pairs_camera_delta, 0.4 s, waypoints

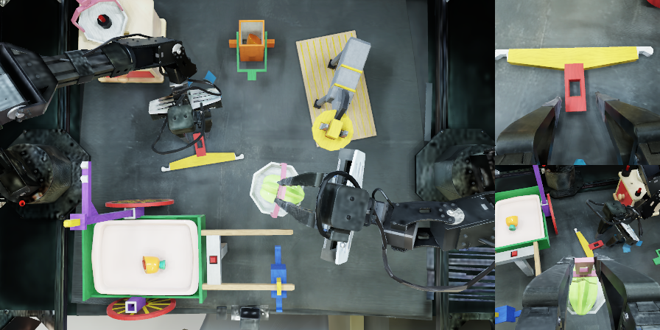R 54 41 549, -85 -14 51, 19 -98 3, 18. L -117 -66 844, 13 71 69, -98 18 -1, 35. Camera 852, -1 -3 -100

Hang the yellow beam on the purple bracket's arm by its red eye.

R: position x=+0 y=+0 z=+0 rotation rx=+0.0 ry=-0.1 rz=+0.0 grip=-13 | L: position x=+3 y=+0 z=-2 rotation rx=+0.0 ry=+0.3 rz=+0.2 grip=-2
